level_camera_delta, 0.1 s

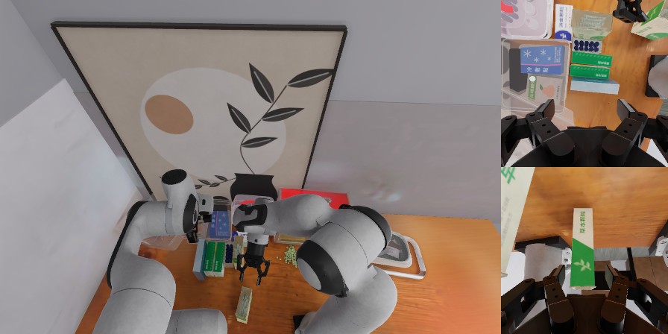R -12 993 253, -19 58 -79, 97 0 -23, 56. L -217 823 393, 1 100 -1, 7 -1 -100, 85. Camera 1139, -1 76 65, 100 1 0

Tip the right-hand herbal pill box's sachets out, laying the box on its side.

R499499495497500501499
